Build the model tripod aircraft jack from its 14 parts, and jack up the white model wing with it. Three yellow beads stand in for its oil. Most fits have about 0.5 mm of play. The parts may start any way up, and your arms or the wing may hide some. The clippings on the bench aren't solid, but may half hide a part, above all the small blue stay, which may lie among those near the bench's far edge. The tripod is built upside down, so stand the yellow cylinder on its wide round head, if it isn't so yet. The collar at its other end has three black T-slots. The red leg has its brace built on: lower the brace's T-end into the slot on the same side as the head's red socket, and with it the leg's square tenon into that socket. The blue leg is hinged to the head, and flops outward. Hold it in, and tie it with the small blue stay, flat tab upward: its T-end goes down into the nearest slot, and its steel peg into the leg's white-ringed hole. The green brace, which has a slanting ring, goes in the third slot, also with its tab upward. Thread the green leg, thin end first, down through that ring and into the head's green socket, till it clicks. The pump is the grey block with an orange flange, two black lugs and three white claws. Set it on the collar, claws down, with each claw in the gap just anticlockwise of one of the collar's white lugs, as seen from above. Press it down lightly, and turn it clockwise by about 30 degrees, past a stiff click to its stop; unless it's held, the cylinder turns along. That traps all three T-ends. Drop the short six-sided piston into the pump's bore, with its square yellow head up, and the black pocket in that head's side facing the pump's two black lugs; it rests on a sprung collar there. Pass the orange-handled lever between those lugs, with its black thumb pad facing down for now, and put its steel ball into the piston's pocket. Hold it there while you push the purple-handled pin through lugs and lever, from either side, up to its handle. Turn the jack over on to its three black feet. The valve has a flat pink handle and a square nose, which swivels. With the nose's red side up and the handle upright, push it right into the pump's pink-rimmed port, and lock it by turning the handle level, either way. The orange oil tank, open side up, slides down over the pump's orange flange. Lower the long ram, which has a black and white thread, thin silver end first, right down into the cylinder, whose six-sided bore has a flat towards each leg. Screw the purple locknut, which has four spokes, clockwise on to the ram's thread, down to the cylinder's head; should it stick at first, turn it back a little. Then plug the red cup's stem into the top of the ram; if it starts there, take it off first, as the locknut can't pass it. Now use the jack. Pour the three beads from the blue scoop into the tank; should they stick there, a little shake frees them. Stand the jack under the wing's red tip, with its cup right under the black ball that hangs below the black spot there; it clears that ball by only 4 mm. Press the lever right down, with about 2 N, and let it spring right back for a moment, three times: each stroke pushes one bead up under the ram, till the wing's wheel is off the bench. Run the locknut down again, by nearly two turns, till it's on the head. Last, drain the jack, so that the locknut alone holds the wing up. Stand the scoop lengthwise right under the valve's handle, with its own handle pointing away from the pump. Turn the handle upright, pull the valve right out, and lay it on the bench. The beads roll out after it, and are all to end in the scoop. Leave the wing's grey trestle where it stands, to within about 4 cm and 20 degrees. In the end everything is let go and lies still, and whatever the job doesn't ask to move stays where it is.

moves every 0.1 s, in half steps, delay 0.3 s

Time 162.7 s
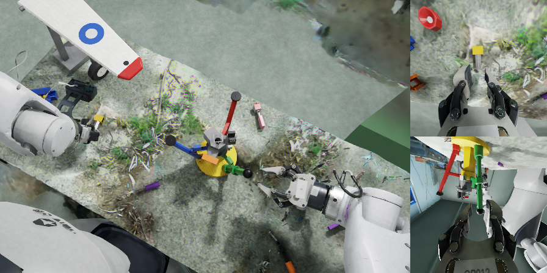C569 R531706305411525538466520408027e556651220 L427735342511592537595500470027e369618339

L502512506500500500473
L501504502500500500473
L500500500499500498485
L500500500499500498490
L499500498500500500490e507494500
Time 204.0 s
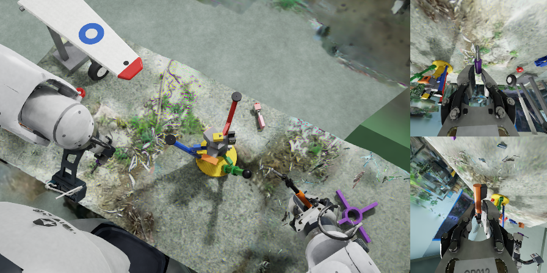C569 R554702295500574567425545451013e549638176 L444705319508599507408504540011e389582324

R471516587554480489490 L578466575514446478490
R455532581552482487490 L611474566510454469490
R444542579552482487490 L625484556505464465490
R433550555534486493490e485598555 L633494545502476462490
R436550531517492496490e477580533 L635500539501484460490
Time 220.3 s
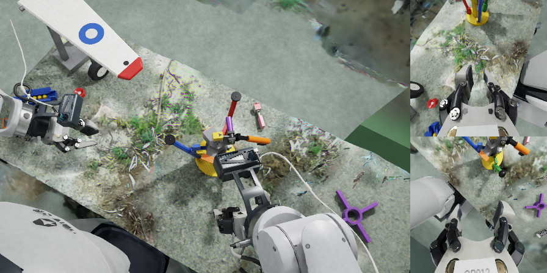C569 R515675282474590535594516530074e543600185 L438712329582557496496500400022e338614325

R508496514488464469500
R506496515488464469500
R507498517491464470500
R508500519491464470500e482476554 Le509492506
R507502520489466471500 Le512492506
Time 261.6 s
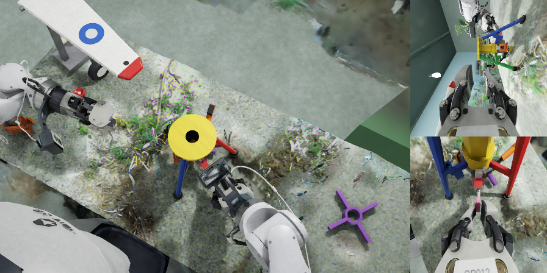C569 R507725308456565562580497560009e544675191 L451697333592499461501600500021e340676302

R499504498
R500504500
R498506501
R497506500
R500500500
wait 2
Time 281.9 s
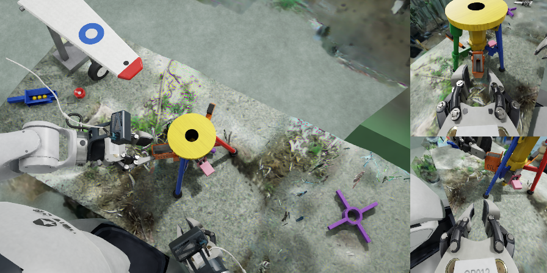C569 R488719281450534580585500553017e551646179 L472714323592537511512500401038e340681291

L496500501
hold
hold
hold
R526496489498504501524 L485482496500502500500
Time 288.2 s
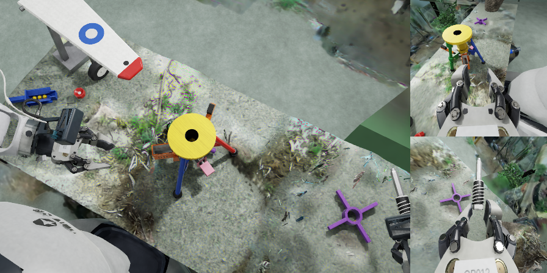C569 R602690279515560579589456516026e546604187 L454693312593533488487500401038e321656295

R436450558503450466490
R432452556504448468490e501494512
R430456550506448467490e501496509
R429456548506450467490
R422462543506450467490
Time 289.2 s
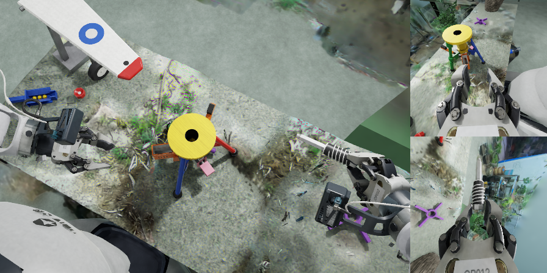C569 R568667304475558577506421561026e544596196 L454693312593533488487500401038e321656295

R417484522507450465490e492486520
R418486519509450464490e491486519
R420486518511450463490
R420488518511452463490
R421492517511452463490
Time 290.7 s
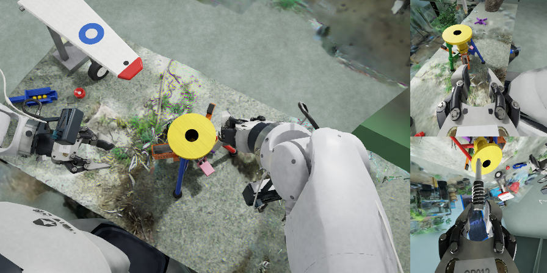C569 R511660319465577553407478471026e530579213 L454693312593533488487500401038e321656295

R431534524503490493490
R462526515
R483510504
hold
hold
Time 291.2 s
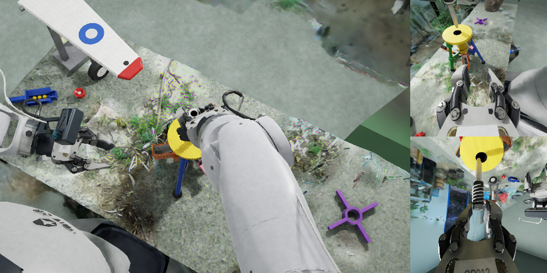C569 R495665325470577556413502450026e523575221 L454693312593533488487500401038e321656295

hold
R499500506498502501490
R499502508496502501490
R499502506
hold
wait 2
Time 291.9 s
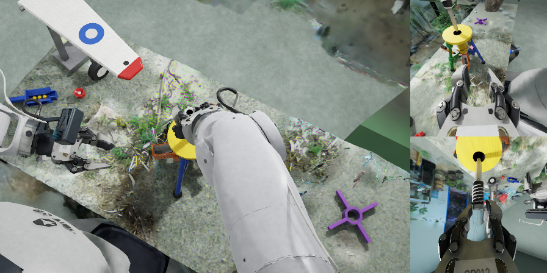C569 R493666326470578555413501451026e523576224 L454693312593533488487500401038e321656295

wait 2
R499504498
R500508500
R500512500
R502514499
R502512499
R502512499
R502512499
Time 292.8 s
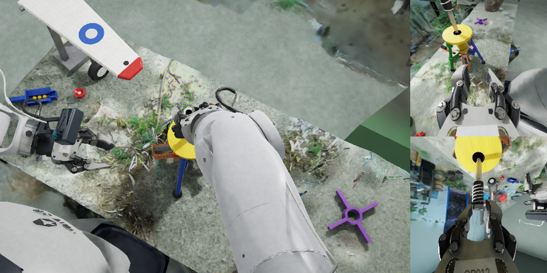C569 R493667326470578555413501450026e523576225 L454693312593533488487500401038e321656295

R502514499
R502514499
R502514499
R502512499
R502512499
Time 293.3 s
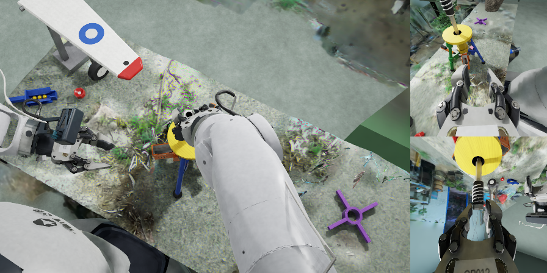C569 R493670326470578555413501450026e523576226 L454693312593533488487500401038e321656295

R502514499
R502514499
R503514498
R503512498
R502512499
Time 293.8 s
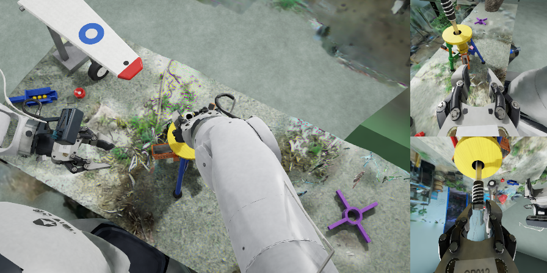C569 R493672326470578555413501450026e524577228 L454693312593533488487500401038e321656295

R502512499
R502514499
R502514499
R502512499
R502510499
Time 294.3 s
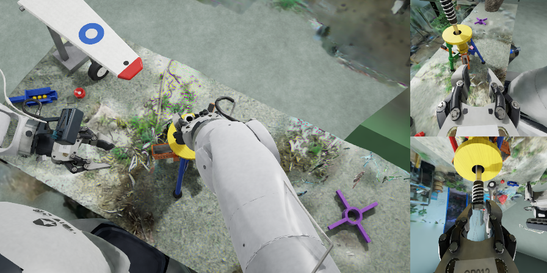C569 R493675326470578555413501450026e524578229 L454693312593533488487500401038e321656295

R502508499
R502508499
R502510499
R502510499
R502510499
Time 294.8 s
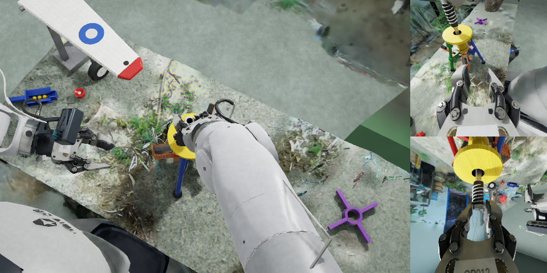C569 R493677326470578555413501450026e524579231 L454693312593533488487500401038e321656295

R502510499
R500510497
R500510497
R500500500
hold
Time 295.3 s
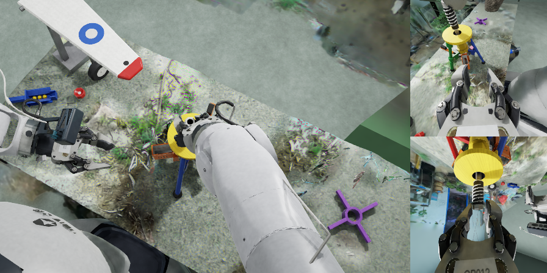C569 R493679327470578555413501451026e525579232 L454693312593533488487500401038e321656295

hold
hold
hold
R500502500502510499490
R500502500502522499490
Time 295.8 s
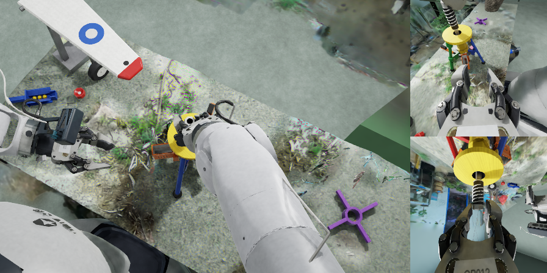C569 R493679327470578555413501451026e524579232 L454693312593533488487500401038e321656295

R499502498500526500490
R498502497500524500490
R498502497500514500490
R496502498
hold
hold
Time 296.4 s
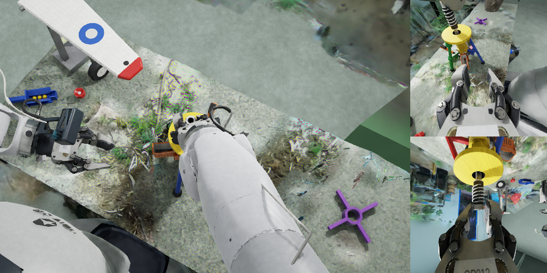C569 R494679327481578560405502468026e522578232 L454693312593533488487500401038e321656295

hold
hold
R500500500
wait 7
R500500500500512500490
R500500500500522500490
R499500498502524499490
R499500498502524499490
R499500498499514498490
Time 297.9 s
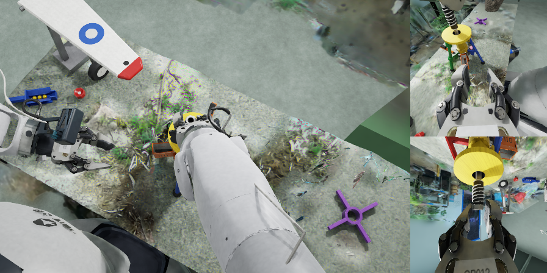C569 R494679327485578561403501474026e522577232 L454693312593533488487500401038e321656295

hold
hold
hold
hold
hold
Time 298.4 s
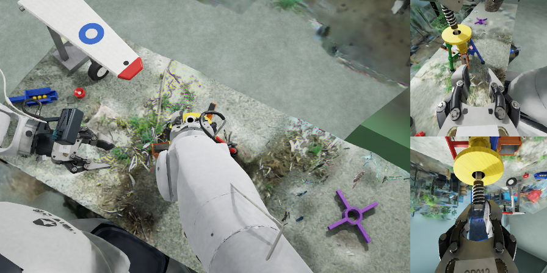C569 R494679327493578563401501487026e519576233 L454693312593533488487500401038e321656295

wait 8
R500500500500510500490
R500500500500522500490
R498500501500526500490
R497500502500524500490
R497502502500512500490
R497504502
R497504502
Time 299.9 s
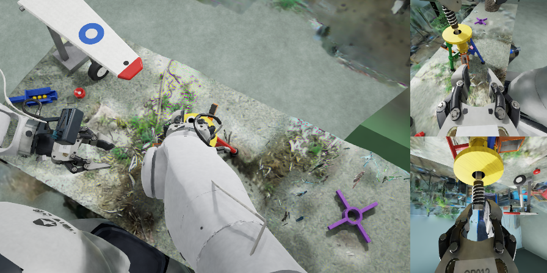C569 R494678327503578562400501503026e518576235 L454693312593533488487500401038e321656295

R498502501
hold
R497502500
R500500500
hold
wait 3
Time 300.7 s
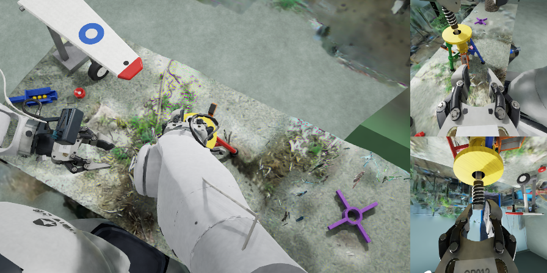C569 R494679327505578562400502506026e517576236 L454693312593533488487500401038e321656295

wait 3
R500500500500512500490
R500500500500522500490
R498500501500524497490
R497500502502524499490
R497500502500514500490
R497500502
hold
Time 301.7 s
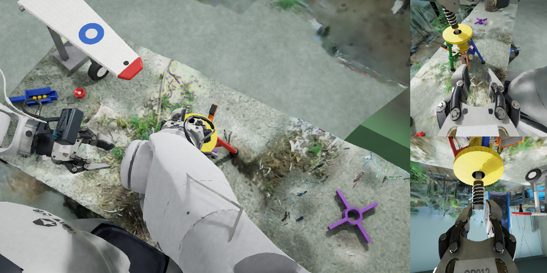C569 R495679327515578561402502521026e515576238 L454693312593533488487500401038e321656295

hold
hold
hold
R500500500
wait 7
R500500500500512500490
R500500500500522500490
R498500501499524498490
R498502501499524498490
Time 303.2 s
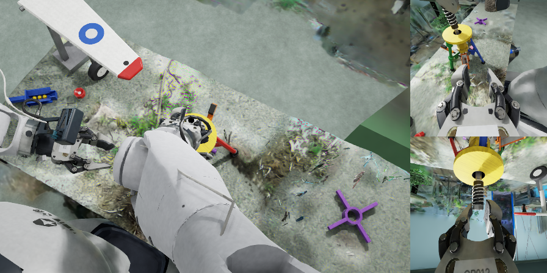C569 R495679327518578560404501527026e514577240 L454693312593533488487500401038e321656295

R498504501500514500490e469494512
R497504502e479494505
hold
R504500502
R504504502
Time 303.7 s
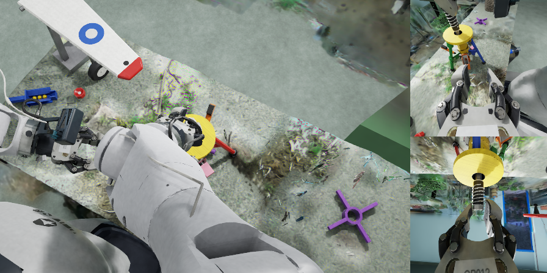C569 R494680327527579555410501543026e509577244 L454693312593533488487500401038e321656295

R504506502
R500500500
R500500500
hold
hold
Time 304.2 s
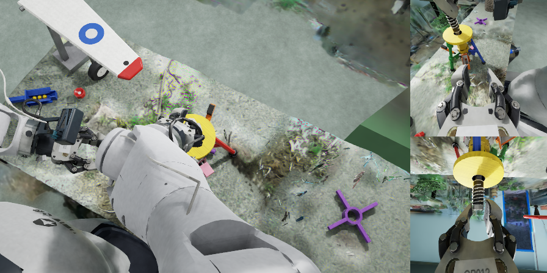C569 R494681327527579555410501543026e508577244 L454693312593533488487500401038e321656295

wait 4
R501504502
R501508502
R500506500
R500506500
R500506500e484494502
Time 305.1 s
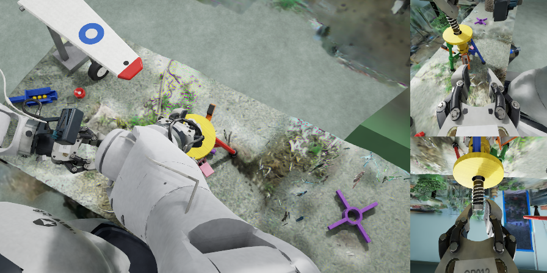C569 R494681327528578556410501543026e508577245 L454693312593533488487500401038e321656295

R500508500e483494500
R500500500
R500500500
hold
hold
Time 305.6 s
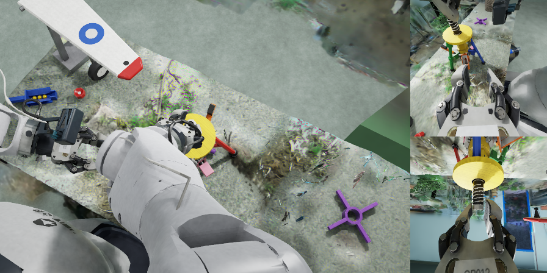C569 R494683327528578556410501543026e506577246 L454693312593533488487500401038e321656295

hold
R500496500
R500492500
R501490502
R501488502
R501488504
R499492506e489494495
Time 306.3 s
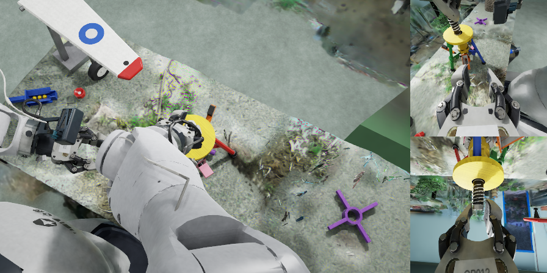C569 R494683326528579555410501543026e506576245 L454693312593533488487500401038e321656295

R499494506e490496497
R501494504
R501496502
hold
hold
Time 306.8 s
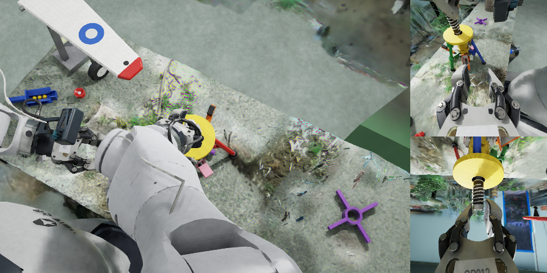C569 R494682327528579555410501543026e505576245 L454693312593533488487500401038e321656295

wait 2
R500500500502502499490
R499500498502502496490
R495504496502502496490
R497504495502504496490
R497504495
R498502497
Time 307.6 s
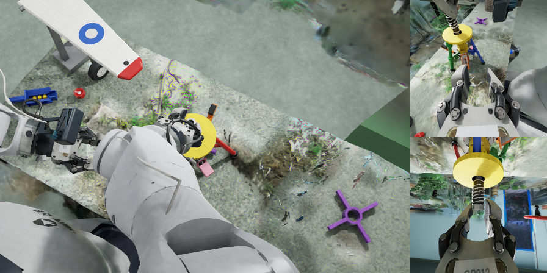C569 R494681327529577556410502544026e504575245 L454693312593533488487500401038e321656295

hold
hold
hold
hold
hold
hold
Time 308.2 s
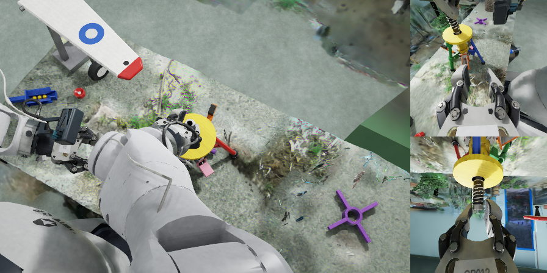C569 R494681326531576556411503545026e502575245 L454693312593533488487500401038e321656295

R500504500
R500506500
R500506500
R500506500
R500508500
R500508500
R500508500
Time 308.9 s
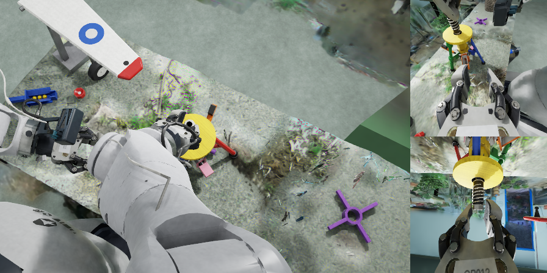C569 R494682326532576556411503545026e502576246 L454693312593533488487500401038e321656295

R502508499
R500500500
R500500500
hold
hold
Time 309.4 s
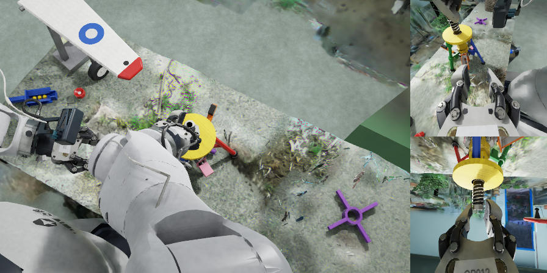C569 R494683327532576557411503546026e502576247 L454693312593533488487500401038e321656295

hold
hold
R503504500
R503506500
R503506500
R503504500
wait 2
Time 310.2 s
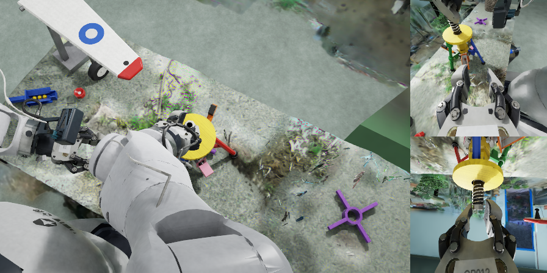C569 R494683327531576556411503546026e502576247 L454693312593533488487500401038e321656295

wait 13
R500504500
R500508500
R499512498
R500500500
R500500500500500500490
hold
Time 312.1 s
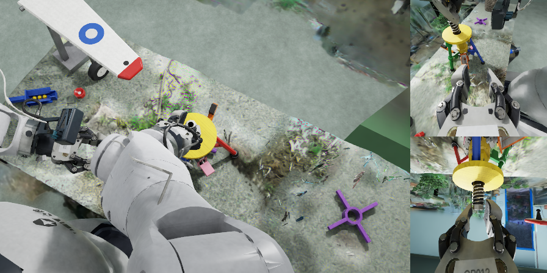C569 R494684327532576557411503546026e502577248 L454693312593533488487500401038e321656295

hold
hold
hold
R499504498
R500504500
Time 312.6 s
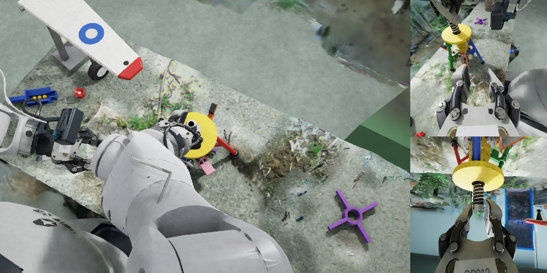C569 R494684327532576557411503545026e502577248 L454693312593533488487500401038e321656295

R500504500
hold
hold
hold
hold
hold
R499502498
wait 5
R497502500
hold
hold
R498500501
R500500500
hold
R499500498
R500500497
R499500496
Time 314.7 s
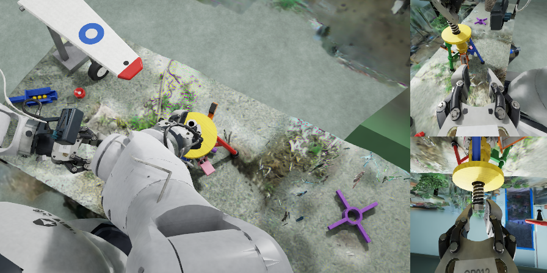C569 R495684327532575557411503546026e502577248 L454693312593533488487500401038e321656295

R498502497
hold
hold
R497502500
R498502501
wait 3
R500502500
hold
hold
R500500500
R499500498
hold
hold
R497500500
hold
R498500501
hold
R500500503
R501500502
hold
R502500499
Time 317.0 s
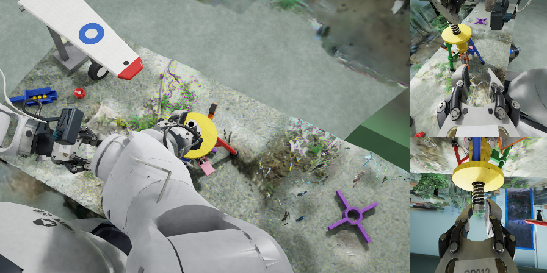C569 R494684327532576557411503546026e502577248 L454693312593533488487500401038e321656295

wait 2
R500500500
R500500500
R500502500
hold
R498506501
R500506503
R501504502
R500502500
hold
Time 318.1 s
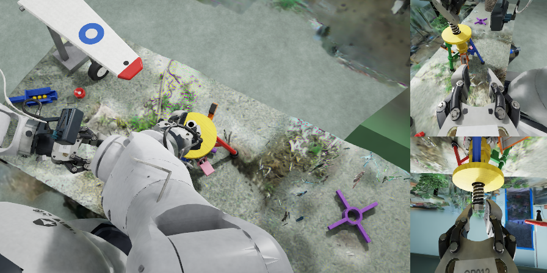C569 R494684327532575557411503545026e502577248 L454693312593533488487500401038e321656295

hold
R500504500
R500506500
R500504500
R500502497
hold
R502502499
hold
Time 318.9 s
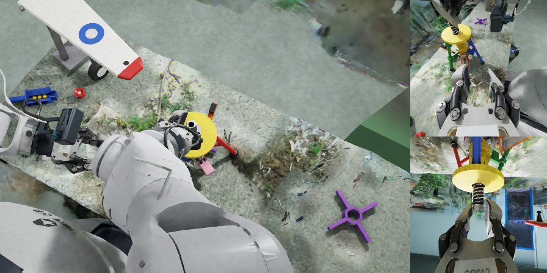C569 R494685327532575557411503545026e502577249 L454693312593533488487500401038e321656295

R500502500
R500502500
R500502500
R500502500
R500502500
R500502500
R500502500
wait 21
R500498500500500500509
R500498503
hold
R500496503
R500496503
R500496503
R500496503
